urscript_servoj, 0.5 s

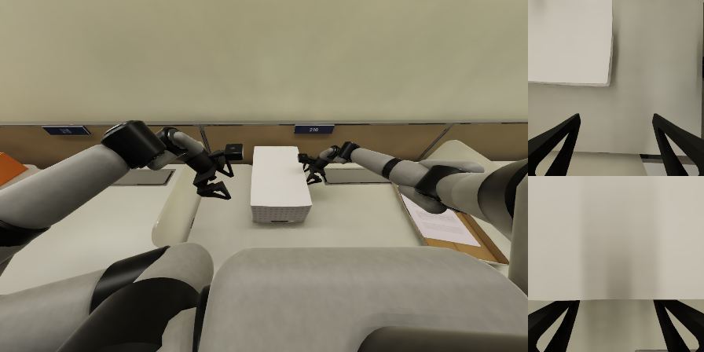R joints -42 33 -46 -68 -1 8 -67, 573 -146 102, -2 47 -88, 100 -1 -2, 85. L joints 44 92 89 -149 56 44 -77, 350 167 305, 2 -47 -88, -100 -5 0, 84. Torso joints 650. Base. Camera 63 62 642, 69 0 -72, 0 -100 0
servoj([-0.7398, 0.5759, -0.7964, -1.1885, -0.0094, 0.1451, -1.1630]) # right
rq_move(14) # right
servoj([0.7732, 1.6119, 1.5600, -2.6076, 0.9805, 0.7696, -1.3363]) # left
rq_move(16) # left
set_torso([0.650])
set_base([0.000, 0.000, 0.0000])

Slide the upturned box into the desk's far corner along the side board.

servoj([-0.7478, 0.5758, -0.8109, -1.1977, -0.0322, 0.1365, -1.1545]) # right
rq_move(13) # right
servoj([0.8294, 1.6155, 1.6344, -2.6076, 0.9628, 0.7418, -1.3656]) # left
set_base([0.000, 0.000, -0.0001])
